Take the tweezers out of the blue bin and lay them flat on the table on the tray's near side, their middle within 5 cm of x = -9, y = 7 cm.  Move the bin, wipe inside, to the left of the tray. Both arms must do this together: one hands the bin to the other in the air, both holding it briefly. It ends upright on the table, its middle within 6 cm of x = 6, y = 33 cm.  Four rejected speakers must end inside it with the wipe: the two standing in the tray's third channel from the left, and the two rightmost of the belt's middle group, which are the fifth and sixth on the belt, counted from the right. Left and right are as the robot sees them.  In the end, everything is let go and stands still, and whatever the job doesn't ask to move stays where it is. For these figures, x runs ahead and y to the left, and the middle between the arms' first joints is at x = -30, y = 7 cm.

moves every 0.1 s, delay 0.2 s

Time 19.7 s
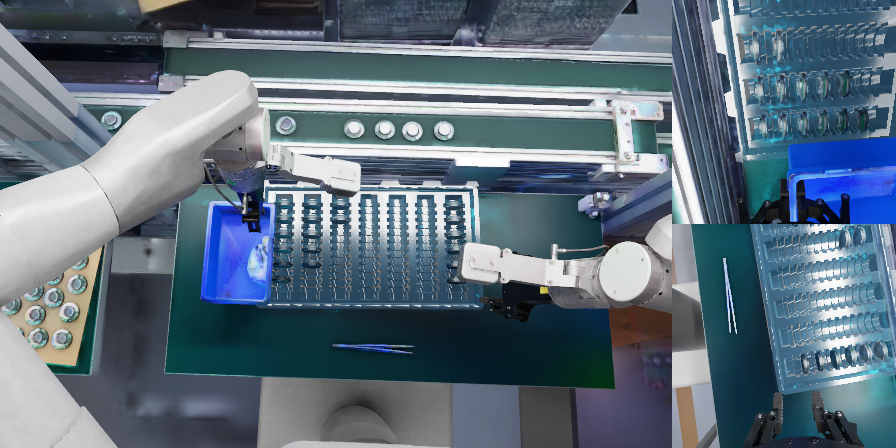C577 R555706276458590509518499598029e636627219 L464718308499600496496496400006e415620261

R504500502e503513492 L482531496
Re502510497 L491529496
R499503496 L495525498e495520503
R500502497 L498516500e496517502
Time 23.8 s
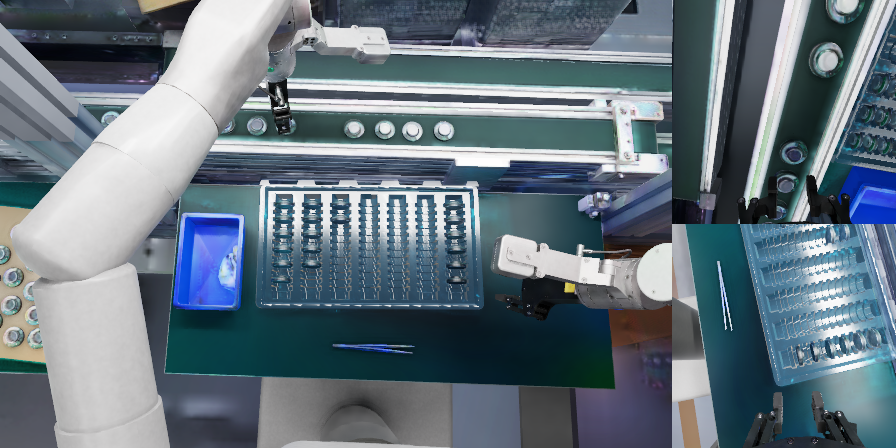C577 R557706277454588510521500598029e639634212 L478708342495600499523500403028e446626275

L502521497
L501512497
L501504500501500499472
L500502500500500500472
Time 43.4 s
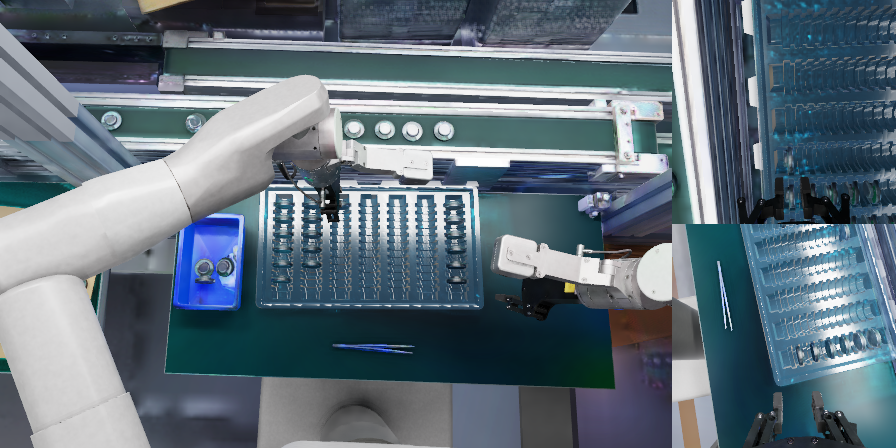C577 R557706277454588510521500598029e639634212 L500725313515599499498500400016e427641273

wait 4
L501506500
L502513500500501501500
L503520499
L502524499
L500518499
L500511499
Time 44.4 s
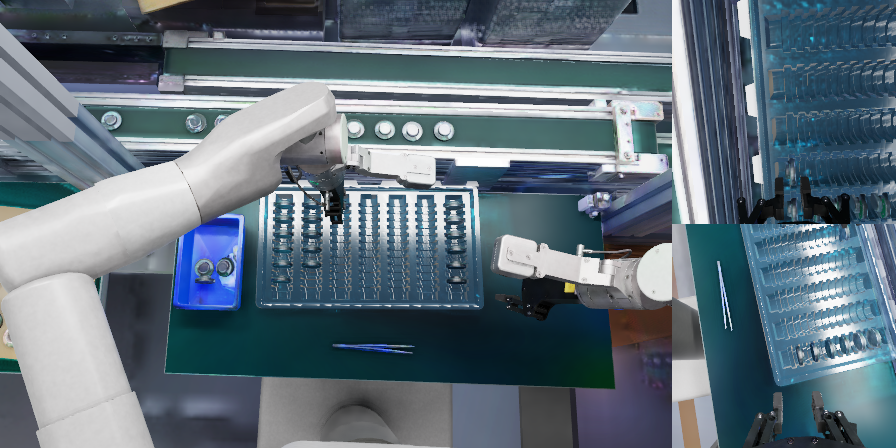C577 R557706277454588510521500598029e639634212 L501732314514599500497500400016e428643274

L500504500501500500485
L499502499500500500485
L499500499500500500493
hold
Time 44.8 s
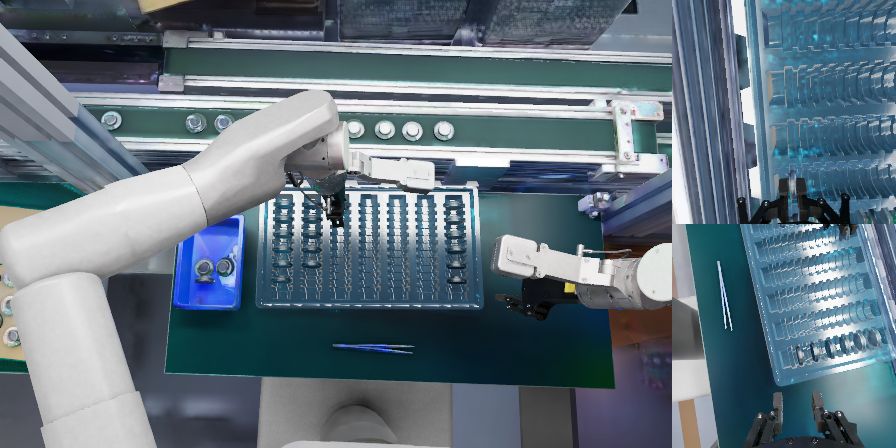C577 R557706277454588510521500598029e639634212 L501735313514599500497500400005e429646274

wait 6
L500497500
L500495500
L499485500
L497476499
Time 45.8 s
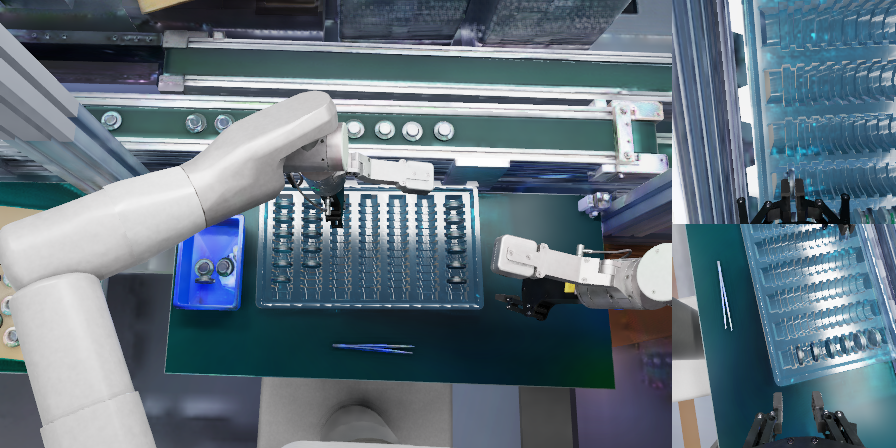C577 R557706277454588510521500598029e639634212 L501734313514599500497500400005e428644273

L484470495
L472469490
L456477483500499498497
L445486478500498497497
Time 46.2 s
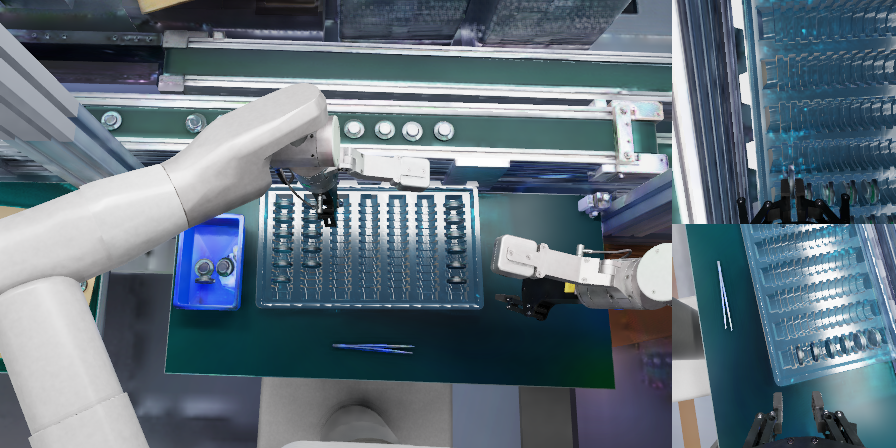C577 R557706277454588510521500598029e639634212 L495723311514599500497500400005e420640269

L439493474499497496497
L439494473499498496497
L438498476500498497497
L439500480
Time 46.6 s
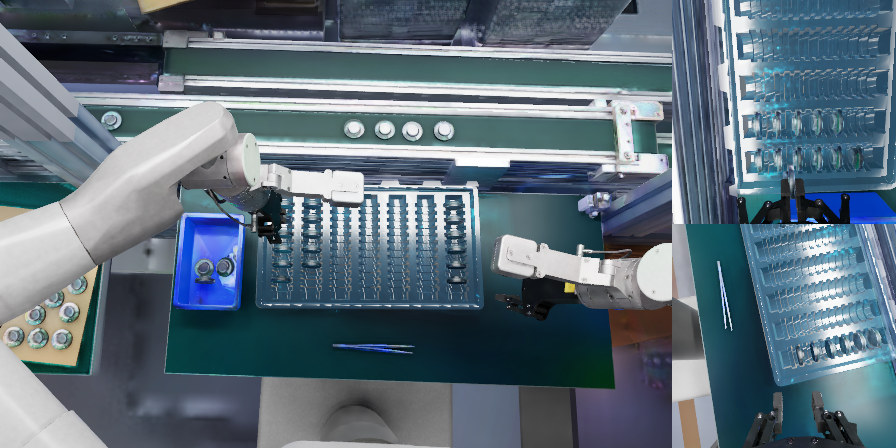C577 R557706277454588510521500598029e639634212 L471719301519598500499500400005e401637253

L448509485
L458517491
L474523494
L487526496
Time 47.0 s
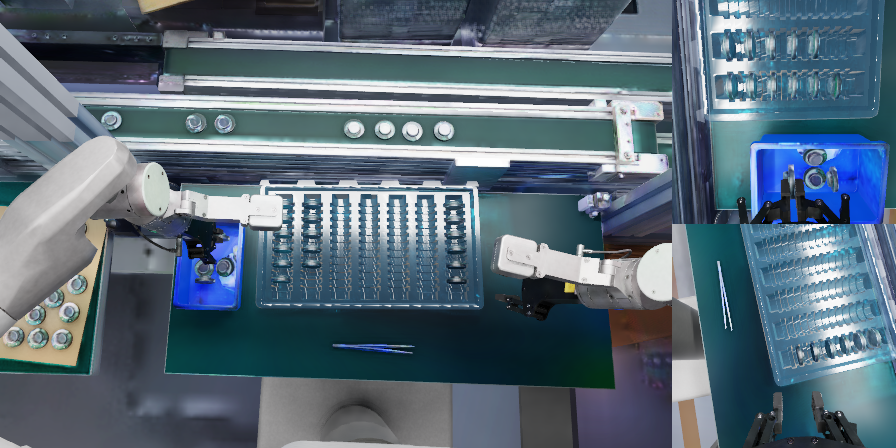C577 R557706277454588510521500598029e639634212 L450722296520598502500502400005e389639237

L495520496
L498512496
L500505499499500500519
L500503499499500500519
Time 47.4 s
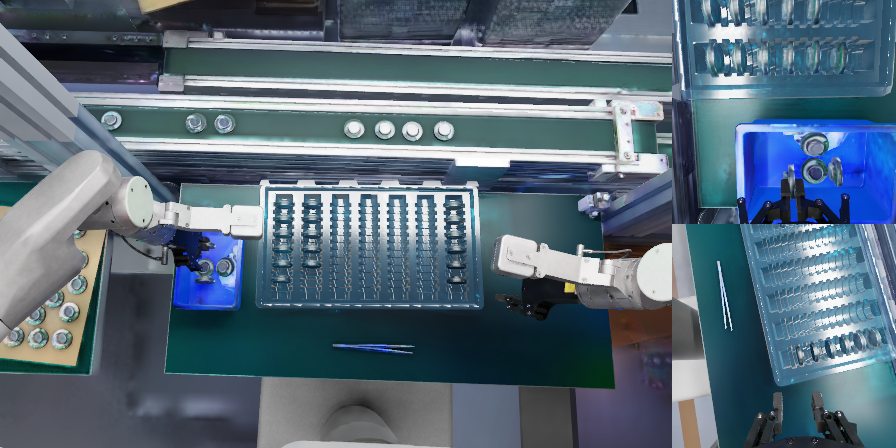C577 R557706277454588510521500598029e639634212 L446730295520598501501501400005e387641235

L501501499499501500514
L501501498
L501501498
L500501498
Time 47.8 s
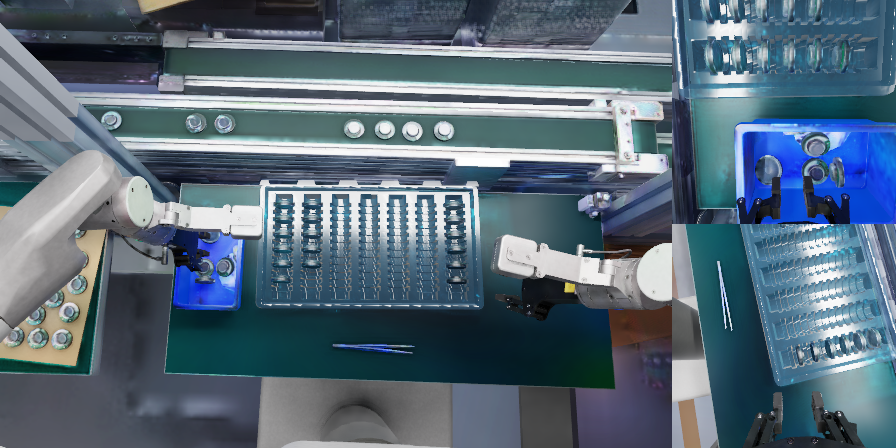C577 R557706277454588510521500598029e639634212 L446730295520598501501501400022e387641235

hold
hold
hold
hold
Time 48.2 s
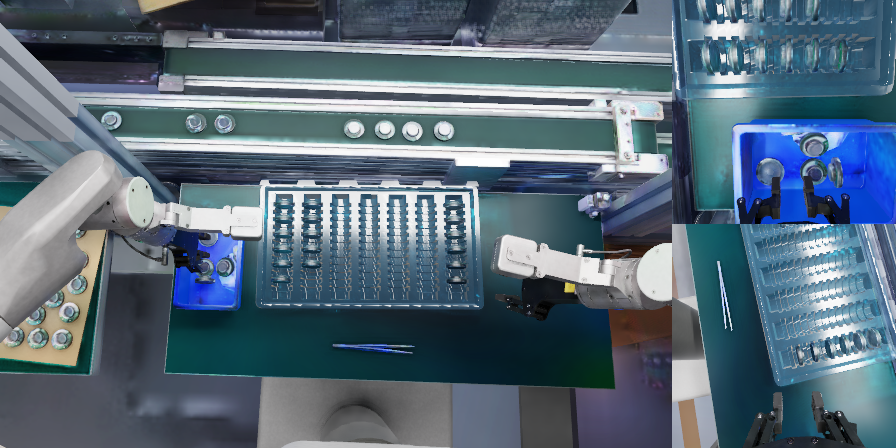C577 R557706277454588510521500598029e639634212 L446730295520598500500500400022e387641235

hold
L500495500
L500490500
L504478502
L507468503
L512463505
L515463505
